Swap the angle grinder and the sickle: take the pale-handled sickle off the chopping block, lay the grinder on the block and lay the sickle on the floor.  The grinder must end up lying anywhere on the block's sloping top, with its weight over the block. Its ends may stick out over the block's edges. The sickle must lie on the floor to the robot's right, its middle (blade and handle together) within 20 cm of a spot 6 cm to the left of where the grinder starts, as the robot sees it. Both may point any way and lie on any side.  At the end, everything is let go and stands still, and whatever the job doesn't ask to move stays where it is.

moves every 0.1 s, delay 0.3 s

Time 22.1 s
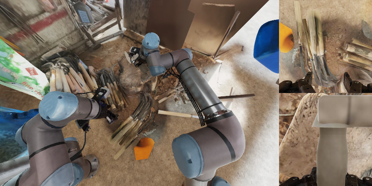C567 R493659379481592533417503444050 L457638282519597517434500576064

R498501501
hold
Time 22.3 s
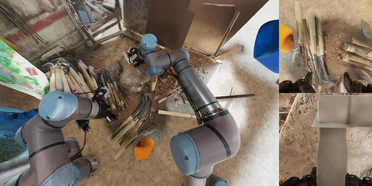C567 R491660380481592533417503444050 L457638282519597517434500576064

hold
hold
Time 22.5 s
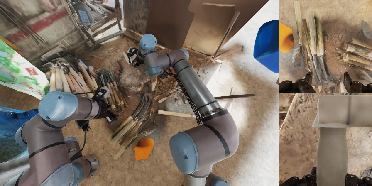C567 R490661380481592533417503444050 L457638282519597517434500575064

R498508500
R498516500
R497522500
R497526499
R497524499
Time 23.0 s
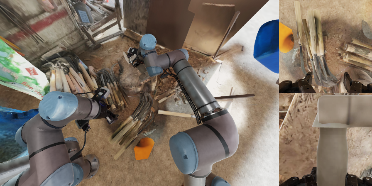C567 R490661380481592533417503444050 L457638282519597517434500575064

R498521499
R498518499500501500490
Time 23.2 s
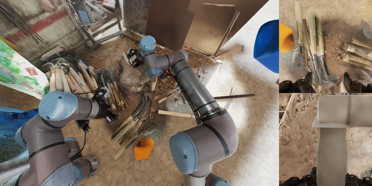C567 R490663380481592533417503444050 L457638282519597517434500575064

R499515499
R499511499
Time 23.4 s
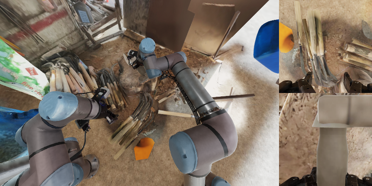C567 R489666380481592533417503444050 L457638282519597517434500575064

R499508499
R500505500
